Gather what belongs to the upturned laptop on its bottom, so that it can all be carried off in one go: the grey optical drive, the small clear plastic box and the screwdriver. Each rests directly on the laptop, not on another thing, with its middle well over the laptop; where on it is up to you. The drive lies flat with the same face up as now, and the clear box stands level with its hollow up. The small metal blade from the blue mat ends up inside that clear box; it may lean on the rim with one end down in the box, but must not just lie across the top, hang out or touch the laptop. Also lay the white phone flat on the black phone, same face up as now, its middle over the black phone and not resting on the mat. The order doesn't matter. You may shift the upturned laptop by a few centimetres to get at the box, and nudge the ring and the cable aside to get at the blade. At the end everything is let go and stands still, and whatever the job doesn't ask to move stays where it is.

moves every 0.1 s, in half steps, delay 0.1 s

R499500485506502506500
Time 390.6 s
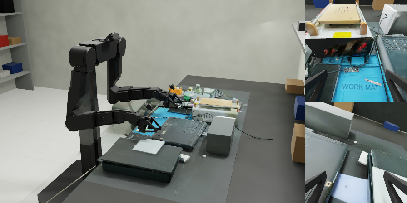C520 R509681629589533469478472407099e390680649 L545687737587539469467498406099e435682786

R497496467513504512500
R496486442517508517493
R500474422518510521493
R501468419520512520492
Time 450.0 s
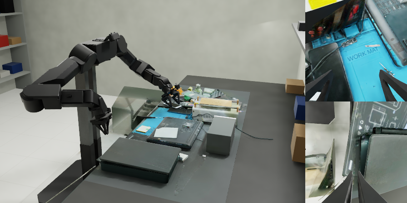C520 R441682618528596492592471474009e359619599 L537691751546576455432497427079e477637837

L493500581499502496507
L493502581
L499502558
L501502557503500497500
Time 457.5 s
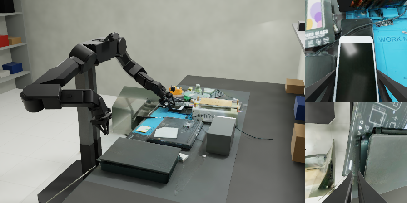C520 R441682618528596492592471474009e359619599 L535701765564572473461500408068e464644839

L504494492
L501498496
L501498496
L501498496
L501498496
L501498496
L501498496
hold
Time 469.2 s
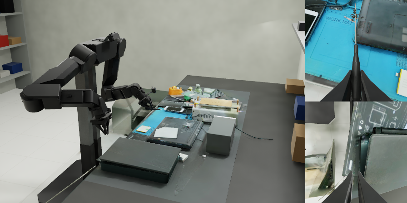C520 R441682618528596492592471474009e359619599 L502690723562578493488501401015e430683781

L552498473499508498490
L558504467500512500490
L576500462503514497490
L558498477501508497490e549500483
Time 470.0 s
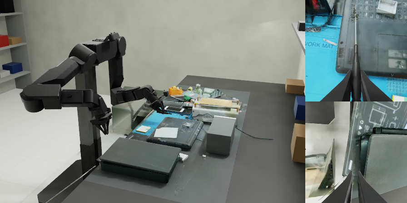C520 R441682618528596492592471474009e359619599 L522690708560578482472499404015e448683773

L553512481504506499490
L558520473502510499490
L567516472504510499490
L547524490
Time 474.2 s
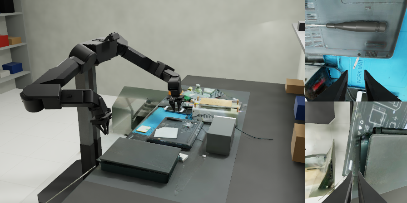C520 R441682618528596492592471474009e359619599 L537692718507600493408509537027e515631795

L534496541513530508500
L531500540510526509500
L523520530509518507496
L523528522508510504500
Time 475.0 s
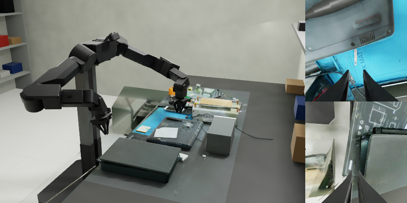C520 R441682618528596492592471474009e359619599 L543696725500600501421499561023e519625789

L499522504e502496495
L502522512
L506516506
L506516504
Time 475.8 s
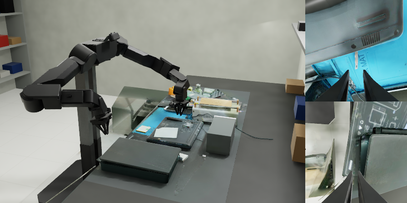C520 R441682618528596492592471474009e359619599 L543700725500600500421500561023e520625788

L498508505
L498508507
L498508507
L498508505
L498508505
L498508507
L498508507
L498508505
L498508505
L498508505
L498508507
L498508505
L498506505
L498506505
L498506505
L499504504
L499504504
L499504504
L499504504
L499504504
L499504504
L499504504
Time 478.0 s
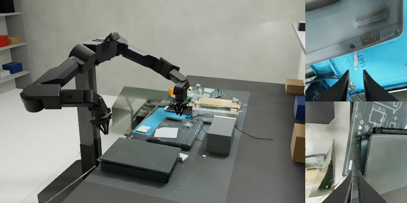C520 R441682618528596492592471474009e359619599 L543701726499600501421499561023e519625788

L499502503
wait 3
L500512500
L497526499
L497532499
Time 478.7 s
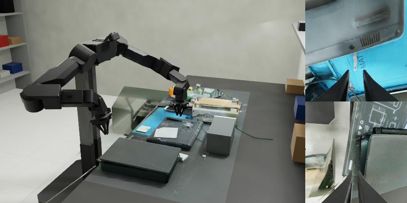C520 R441682618528596492592471474009e359619599 L543703726499600501420499561023e519626788

L495528493
L502520493
L504518494
L503518497
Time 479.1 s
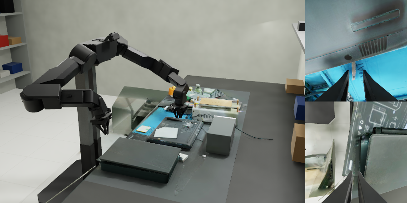C520 R441682618528596492592471474009e359619599 L542708726498600501421498561023e518629787

L501518496
L499518498
L497518499
L495514498502500499484
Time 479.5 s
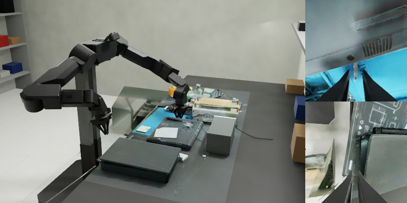C520 R441682618528596492592471474009e359619599 L543708726499600500421499561022e518629786

L496514499502500499484
L490514501503500501493
L491514505
L491514503
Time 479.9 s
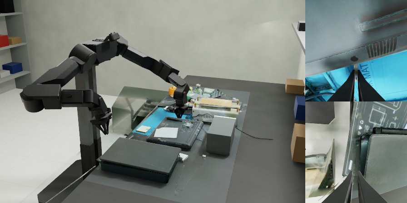C520 R441682618528596492592471474009e359619599 L543708725500600499421500561005e518629786

L491514505
L486502514
L482490521
L485462518
L501434521
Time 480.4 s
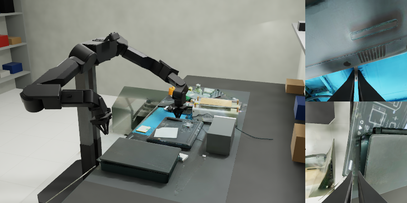C520 R441682618528596492592471474009e359619599 L539707726496600500420497560005e518628788

L516418498496496495500e514448522
L527406474493488492500e518444509
L532434453490480491500
L525468440487474492500
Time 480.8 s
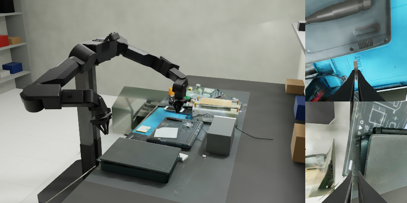C520 R441682618528596492592471474009e359619599 L542693721498600496415501552005e520624789

L519488434486468496500
L512490419484470502500
L509496423484470503500
L514496427484468503500
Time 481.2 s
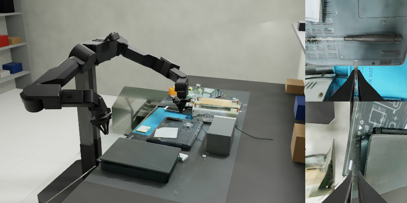C520 R441682618528596492592471474009e359619599 L546692708502599486405506530005e520625784

L515496429484468503500
L514496427484468503500
L512496426483470506500
L508498433485474505500
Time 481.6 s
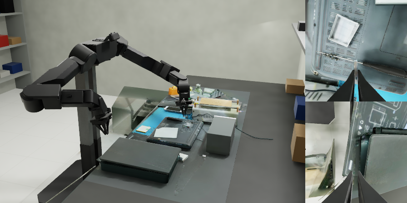C520 R441682618528596492592471474009e359619599 L549691694504597476400506506005e520630777

L507500455489482504500
L506500464491486505500
L510500469493484505500
L507498466492486503500
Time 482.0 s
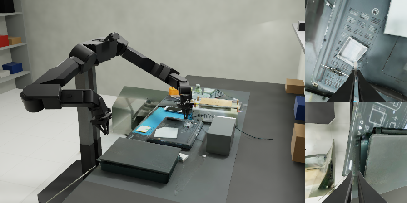C520 R441682618528596492592471474009e359619599 L551691686505596471400503493005e519632772

L502498470492490503500
L503500478494492502500
L504498488496494501500
L504498486496496501500
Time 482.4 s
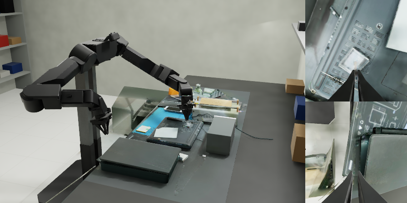C520 R441682618528596492592471474009e359619599 L551691682505595468401501487005e518633769

L503498484496494501500
L503498480496494501500
L501496478494494502500
L501496485496496501500
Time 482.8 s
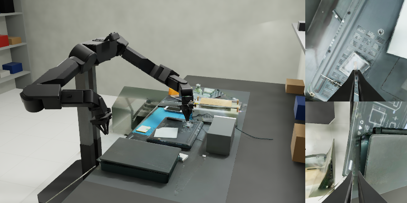C520 R441682618528596492592471474009e359619599 L552692680506594466401500483005e518634767

L499498492
L501498496
L501498496
L498496494
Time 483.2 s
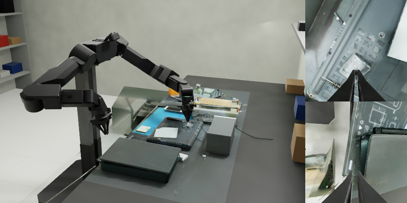C520 R441682618528596492592471474009e359619599 L552692679506594466402499482005e518634766

L498496494
L498496494
L498496494
L498496494
L498496494
L498496494
L499498496
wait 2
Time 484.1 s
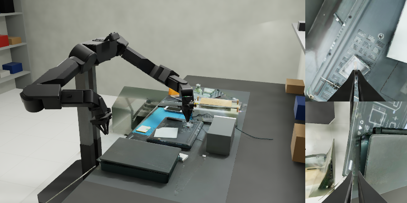C520 R441682618528596492592471474009e359619599 L552691679506594465402499482005e518634766

hold
L499510498
L497522499
L496530501
L498532507
L500524513
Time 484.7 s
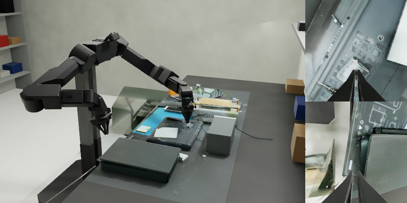C520 R441682618528596492592471474009e359619599 L551694678505593463402498482005e517636766

L500518519
L498514524
L500514530
L503508527
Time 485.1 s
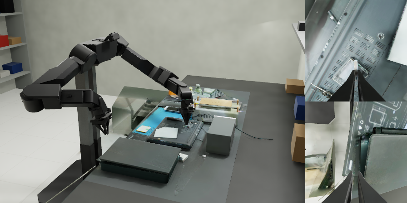C520 R441682618528596492592471474009e359619599 L550696678504593463402497483005e517637766

L509508526
L509504518
L508504516
L508504516504502499509
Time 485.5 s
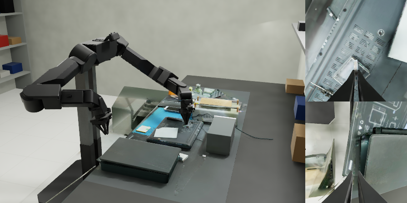C520 R441682618528596492592471474009e359619599 L550697679504593463402497482005e516637767

L508504516504502499509
L510502516503498497507
L512502515
L510504516
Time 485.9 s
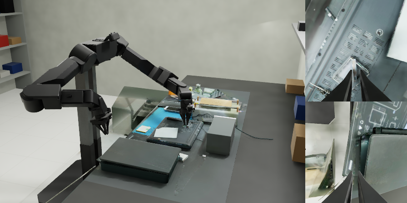C520 R441682618528596492592471474009e359619599 L550697679504593463401497483013e516637767

L508504516
L509484518
L509464518
L505436532
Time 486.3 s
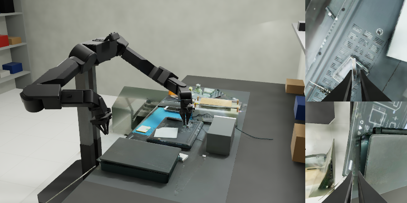C520 R441682618528596492592471474009e359619599 L548695680503594465401497484013e517637769

L503418545
L502416561498500494500
L497426565498500494500
L496442554500500494500
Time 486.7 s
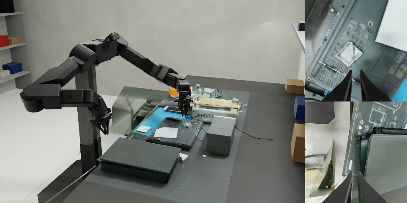C520 R441682618528596492592471474009e359619599 L547683689503594465402496483013e517635778

L496456542500502494500
L498478524
L503490516e504484518
L507496514e505486513
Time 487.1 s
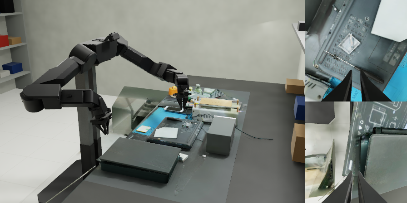C520 R441682618528596492592471474009e359619599 L545678693503593464401497484013e517633784

L509498518
L513492512
L513492512
L513490512
L513492512
L513492512
L513492512
L513492512
L513492512
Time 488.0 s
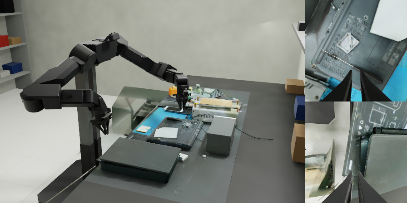C520 R441682618528596492592471474009e359619599 L545679693503593464401497484013e517633785

L510490511
L506492506
L503496501
hold
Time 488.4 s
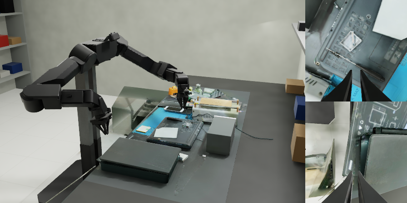C520 R441682618528596492592471474009e359619599 L546678694504593465401498483013e517632786

hold
hold
hold
hold
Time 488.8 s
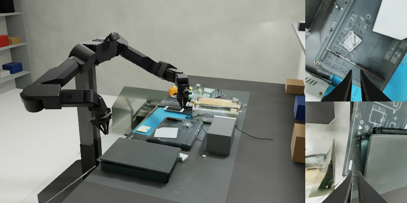C520 R441682618528596492592471474009e359619599 L546677694504593465401498483013e517632786

hold
hold
hold
hold
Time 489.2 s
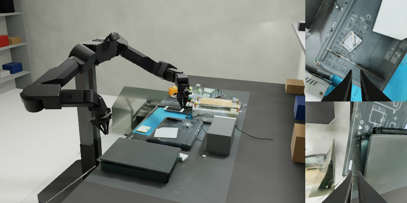C520 R441682618528596492592471474009e359619599 L546677694505594465401499483013e517632785

hold
hold
hold
hold
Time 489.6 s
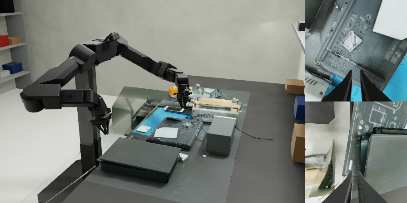C520 R441682618528596492592471474009e359619599 L546677694505594465401499483013e517632785

done
